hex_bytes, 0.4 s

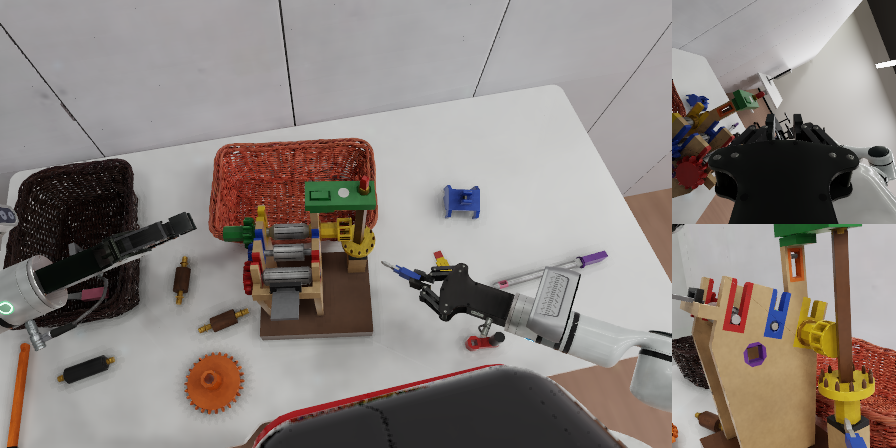R 128 670 241, -87 25 43, 46 6 89, 9. L -165 431 215, 90 -6 43, 15 -89 -43, 20. Camera 792, 0 89 45, 100 0 0

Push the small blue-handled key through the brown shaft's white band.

7B58588697D57E67ADFFF800800800800800800AA6
